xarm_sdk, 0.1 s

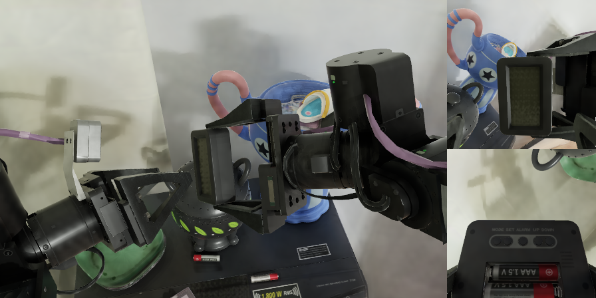R 277 30 276, 34 86 -38, -71 -3 -70, 87. L 264 96 276, 54 -84 -9, -63 -47 62, 84. Camera -38 38 652, 67 -2 -74, -7 -100 -3
right.set_servo_cartesian([276.9, 30.1, 276.4, -118.2, 36.9, -39.6])
right.set_gripper_position(823)
left.set_servo_cartesian([263.5, 96.4, 276.0, 97.9, -51.1, 26.8])
left.set_gripper_position(801)

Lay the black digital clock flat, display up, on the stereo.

right.set_servo_cartesian([277.4, 30.3, 277.0, -118.3, 36.8, -39.6])
right.set_gripper_position(702)
left.set_servo_cartesian([264.2, 97.0, 275.5, 97.8, -51.2, 26.9])
left.set_gripper_position(803)
